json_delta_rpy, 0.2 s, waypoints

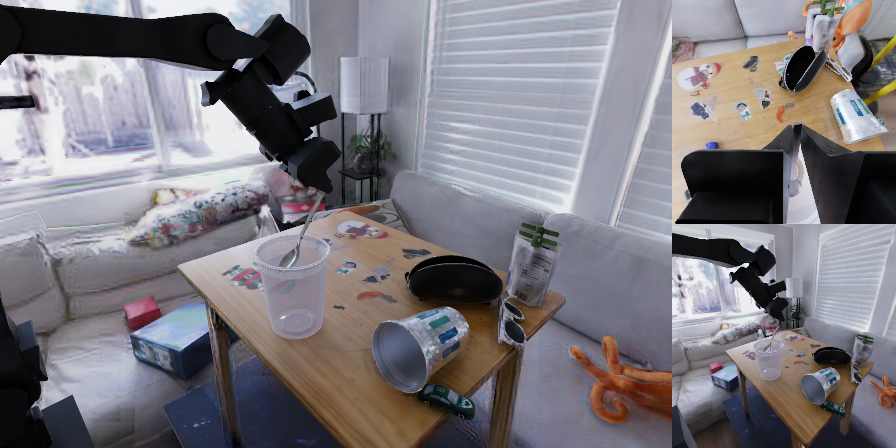R 428 -49 234, 58 -21 -79, -33 -94 0, 5. Camera 60 -449 402, 64 66 -39, 71 -70 -1

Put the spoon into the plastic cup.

{"arm": {"position": {"x": -12.8, "y": 4.2, "z": -24.0}, "rotation": {"roll": -1.2, "pitch": -4.1, "yaw": 0.0}, "grip": 0.00}}
